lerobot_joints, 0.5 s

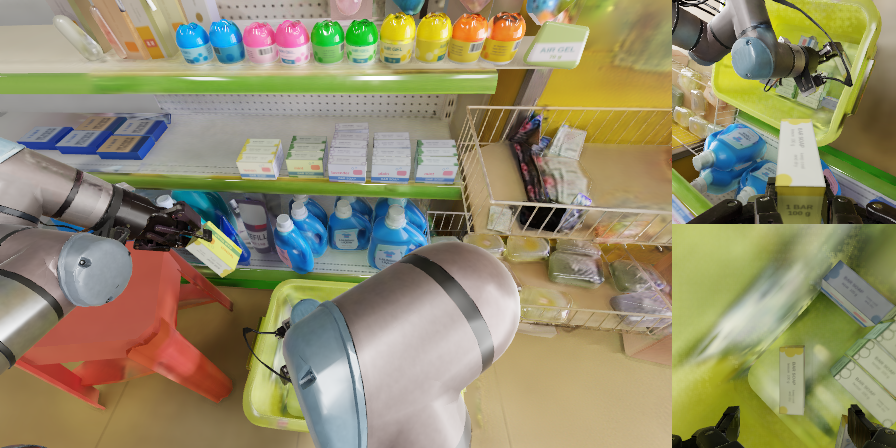R joints 127 -45 118 -163 -81 -184, 302 129 184, -11 12 -99, 66 -73 -16, 87. L joints 85 -111 126 -126 -116 -26, 409 304 630, 29 -46 -84, -22 82 -53, 34. Camera 74 -20 1093, 64 10 -76, 10 -99 -5
{"right_j1.pos": 127.0, "right_j2.pos": -45.0, "right_j3.pos": 118.0, "right_j4.pos": -162.9, "right_j5.pos": -81.2, "right_j6.pos": -184.4, "right_grip.pos": 99, "left_j1.pos": 85.4, "left_j2.pos": -110.9, "left_j3.pos": 125.7, "left_j4.pos": -125.7, "left_j5.pos": -115.9, "left_j6.pos": -26.2, "left_grip.pos": 39}

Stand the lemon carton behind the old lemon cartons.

{"right_j1.pos": 127.9, "right_j2.pos": -34.3, "right_j3.pos": 118.3, "right_j4.pos": -173.7, "right_j5.pos": -81.1, "right_j6.pos": -183.4, "right_grip.pos": 100, "left_j1.pos": 85.4, "left_j2.pos": -110.9, "left_j3.pos": 125.7, "left_j4.pos": -125.7, "left_j5.pos": -115.9, "left_j6.pos": -26.2, "left_grip.pos": 0}
